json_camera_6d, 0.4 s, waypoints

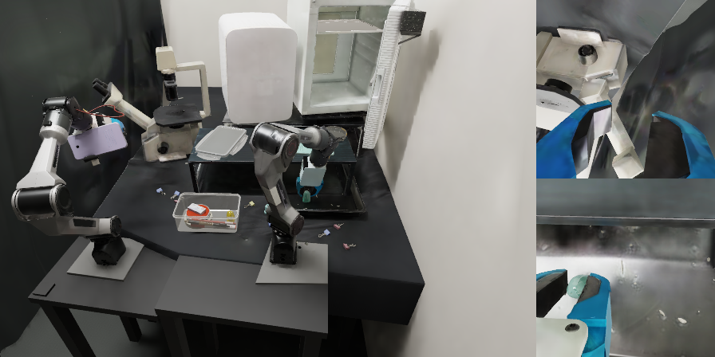R 140 51 1217, -3 49 87, 100 0 3, 22. L -528 -158 1157, -5 13 99, -95 30 -9, 34. Camera 786, 1 -81 -58
{"right": {"position": [0.140, 0.051, 1.217], "rotation": [-0.019, -0.872, 0.489, 0.999, -0.003, 0.032], "gripper": 0.022}, "left": {"position": [-0.528, -0.158, 1.157], "rotation": [0.314, 0.944, -0.104, -0.948, 0.305, -0.092], "gripper": 0.034}}

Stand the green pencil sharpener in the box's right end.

{"right": {"position": [0.139, 0.028, 1.198], "rotation": [-0.024, -0.867, 0.498, 0.999, -0.006, 0.037], "gripper": 0.010}, "left": {"position": [-0.529, -0.160, 1.157], "rotation": [0.312, 0.945, -0.099, -0.949, 0.303, -0.091], "gripper": 0.035}}
